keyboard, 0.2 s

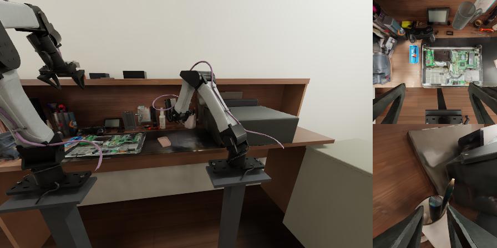R 14 214 892, 60 6 80, 74 33 -58, 33. L -506 28 598, -6 88 47, 99 0 14, 90. Camera 338, 0 32 95, 100 0 0

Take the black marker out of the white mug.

R> d3 w2 x1
